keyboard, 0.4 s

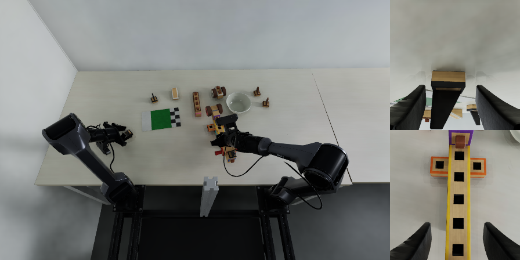R 132 822 415, -13 85 51, 97 -1 26, 51. L -347 907 486, 51 71 49, -70 1 71, 51. Camera 934, 0 88 48, 100 0 0

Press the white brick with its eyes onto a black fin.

L> d1 f1 w1 x1
